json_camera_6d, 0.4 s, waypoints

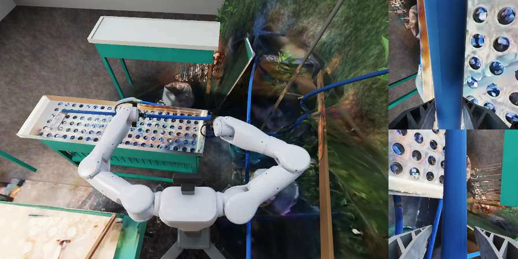R 99 -59 1187, -18 -23 96, 0 -97 -23, 38. L -366 -90 1312, -9 -6 99, -5 100 6, 22. Camera 1279, -2 -52 -86
{"right": {"position": [0.099, -0.059, 1.187], "rotation": [-0.985, 0.041, -0.170, -0.001, -0.973, -0.229], "gripper": 0.038}, "left": {"position": [-0.366, -0.090, 1.312], "rotation": [0.995, 0.045, 0.088, -0.050, 0.997, 0.057], "gripper": 0.022}}

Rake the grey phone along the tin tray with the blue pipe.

{"right": {"position": [0.099, -0.061, 1.192], "rotation": [-0.985, 0.042, -0.169, -0.002, -0.973, -0.229], "gripper": 0.000}, "left": {"position": [-0.366, -0.090, 1.312], "rotation": [0.995, 0.045, 0.088, -0.050, 0.997, 0.056], "gripper": 0.000}}
